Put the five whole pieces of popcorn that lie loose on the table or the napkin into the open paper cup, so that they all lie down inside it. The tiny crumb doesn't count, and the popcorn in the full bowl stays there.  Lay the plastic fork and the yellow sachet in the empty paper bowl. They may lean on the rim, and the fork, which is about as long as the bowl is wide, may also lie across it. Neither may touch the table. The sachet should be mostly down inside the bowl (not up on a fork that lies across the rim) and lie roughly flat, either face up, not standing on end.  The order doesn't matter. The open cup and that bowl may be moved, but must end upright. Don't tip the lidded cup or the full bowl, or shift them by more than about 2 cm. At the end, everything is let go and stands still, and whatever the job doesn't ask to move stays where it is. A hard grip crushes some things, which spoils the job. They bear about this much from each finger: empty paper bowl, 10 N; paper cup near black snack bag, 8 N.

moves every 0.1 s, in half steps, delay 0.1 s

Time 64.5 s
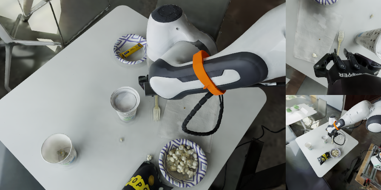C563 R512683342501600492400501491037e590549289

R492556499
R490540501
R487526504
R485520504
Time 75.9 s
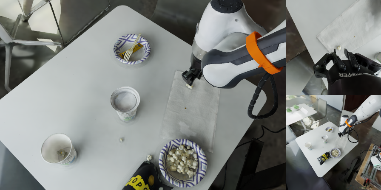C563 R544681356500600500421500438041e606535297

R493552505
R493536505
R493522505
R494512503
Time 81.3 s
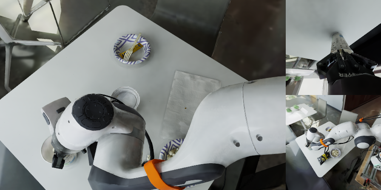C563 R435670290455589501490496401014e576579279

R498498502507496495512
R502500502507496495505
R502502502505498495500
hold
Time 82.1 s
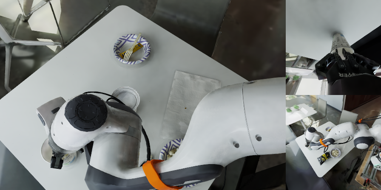C563 R434670291457590503492500400026e576581279

hold
hold
hold
hold
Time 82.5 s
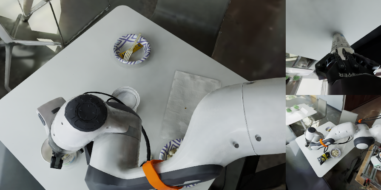C563 R434670291457590503491500400026e576581279

hold
R506470499
R514442498
R545422497499516492500
R579412498498532484500
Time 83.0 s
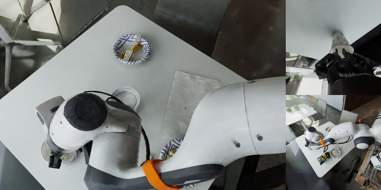C563 R434667291456590503491499400026e577579278

R623440499495550471500
R655470499492562465500
R673502501489570462500
R679520506485574462500
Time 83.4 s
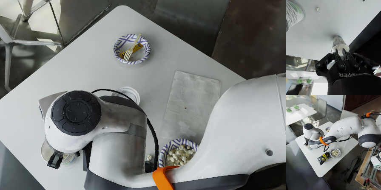C563 R447659290471595511463499407026e580565274

R678532508480576463506
R677534506476576467506
R681536500471576472506
R688538497467576474500
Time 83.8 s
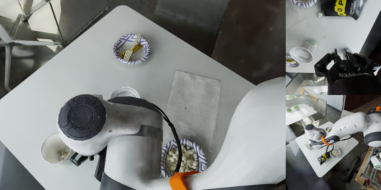C563 R466665292489599511435501424032e584556271

R690540493468568478500
R691538491470560482500
R664528490477542489500
R634518490484530496500
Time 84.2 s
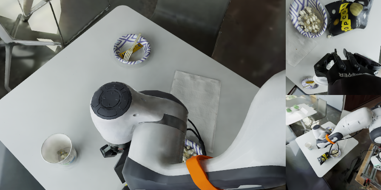C563 R489673292504600499414503448034e589549272

R590502491490518503500
R556492489491512505500
R534488488493508507500
R522486489493506507500
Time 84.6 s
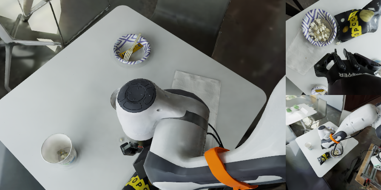C563 R501676293507600496411504455034e593543272

R515490490495506507500
R513492490495506507500
R515494490495504505500
R517498492
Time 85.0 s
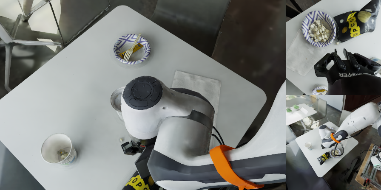C563 R501674292503600494409501458034e594541272

R515500496
R508502499
hold
R498504502
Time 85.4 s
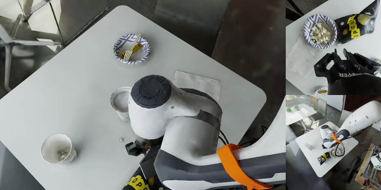C563 R503674291503600493409500459034e596539272

R496504501
R496502501
R496502501
R496502501
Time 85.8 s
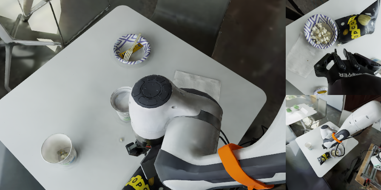C563 R504674291503600493409500458034e596539272

R496502501
R496502501
R496502501
R496502501
R496502501
R496502501
R496502501
R496502501
R496504501
R498504502
R498504502
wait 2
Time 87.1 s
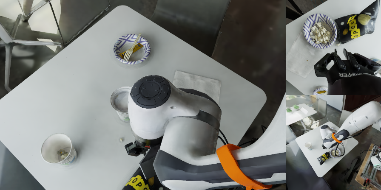C563 R503674291503600493410500457034e595540272

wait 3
R502500500500510498500
R502504498502522498500
R502506496504534499500
R503508494506544499500
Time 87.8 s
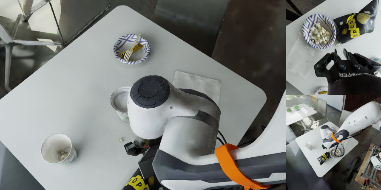C563 R503675291503600493408500462034e595540272

R503510492506552497500
R501512492508558497500
R501514492508560497500
R501514494510562497500
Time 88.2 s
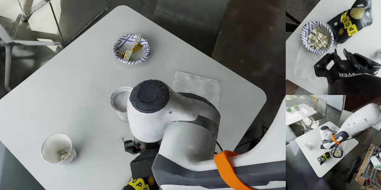C563 R503676290503600494401502485034e595541270

R501514494508558497500
R499514494508554497500
R499512494506544499500
R499512496506536499500
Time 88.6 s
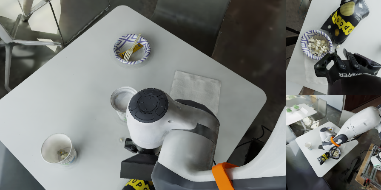C563 R503678289503600497401504515034e594542266

R498508498504524499500
R498504500504514500500
R500502502504508500500
R500500502504506500500
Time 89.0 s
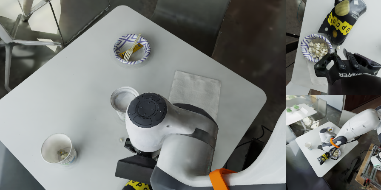C563 R503679288503600497403504523034e593543265

R500498502504506500500
hold
hold
hold
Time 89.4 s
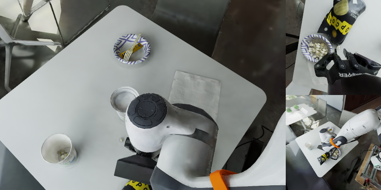C563 R503679288503600498403504525034e593543264

hold
hold
hold
hold
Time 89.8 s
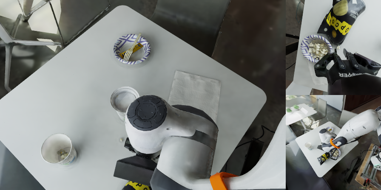C563 R503679288503600499403503526034e593544264

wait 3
R502520500
R500542502
R500558502
R500566498
R497556494
R493542493
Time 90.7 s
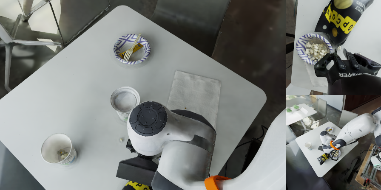C563 R504687289504600501403503526034e590547263

R489524493494500501500
R487512492494500501500
R487506492494500501500
R489502493494500501500
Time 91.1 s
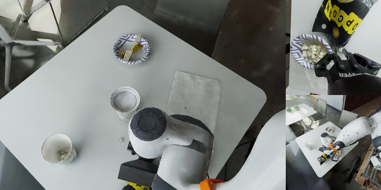C563 R504690290504600501403503526034e589550263

R489502493494500501466
R491502491494500501466
R491502491494500501469
R493502493494498501479
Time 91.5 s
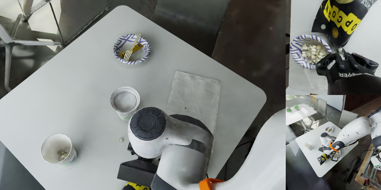C563 R504690289504600501404503526016e589550263

R494502497496498500488
R498502500498498500492
R500500500498498500492
R502500498498498500492
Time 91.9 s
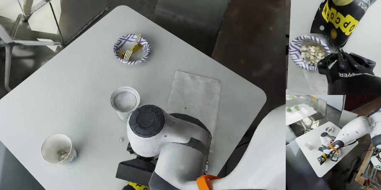C563 R503691289503600499404503526008e588550265

hold
hold
hold
hold
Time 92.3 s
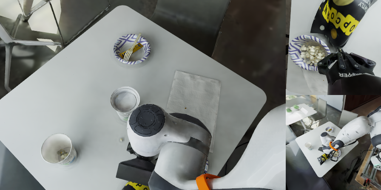C563 R503691289503600498403503525008e588550265

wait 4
R498470502
R494442503
R487408506504488499492
R487380508506478497492
R472376511515454496492
R460386511521438496492
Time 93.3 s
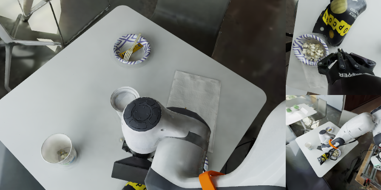C563 R499681289502600498402502519008e590547265

R446410510524426499492
R436430510526422501492
R430448512526418501492
R424456513526418503492
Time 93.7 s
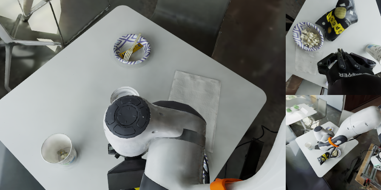C563 R490667289499600507401500483008e593543265

R416464512525416507492
R408470511525416509492
R398474512522416515492
R392478513522416517492
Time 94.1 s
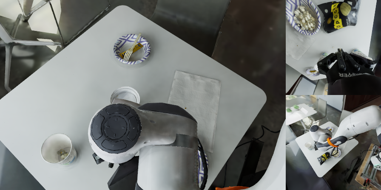C563 R477660288489598514420500440008e592545266

R386478512520416519492
R382478512518416520492
R368480508515416522492
R358482509513416522492
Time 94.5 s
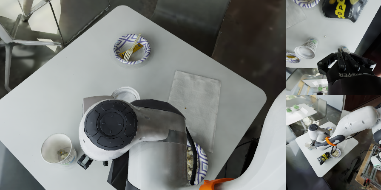C563 R465656289476596513447498415008e589548269

R344506507511424522492
R334530508509430521492
R364564505508452517492
R399592504506470513492
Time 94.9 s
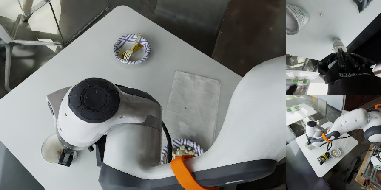C563 R444655290463593503485497401008e582561278

R434596500507484507492
R451584492507492505492
R461548489507494505492
R469522490507496505492
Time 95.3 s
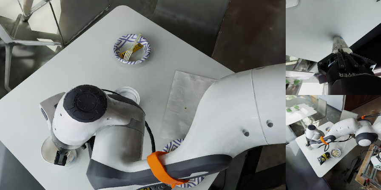C563 R439668291462592501489497401008e577575281

R477504491507496505514
R483498490506496503514
R487500490506496503513
R491504489506496501505
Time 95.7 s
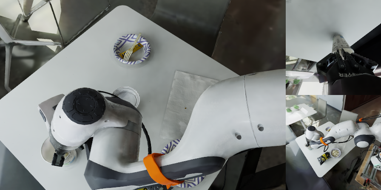C563 R436669291460592501490497401019e576579281

R493506491506496501500
R497508494
R498504498
hold
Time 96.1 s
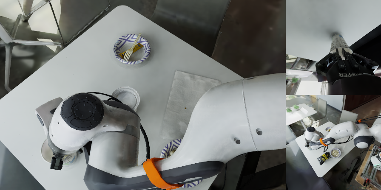C563 R435670289460592502492499400022e576581280

R500498504
R501498504
R501498504
R503500504
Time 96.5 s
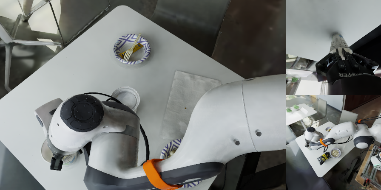C563 R435670290459591502492499400022e576581280

R503500504
R504500502
R502500502
hold
hold
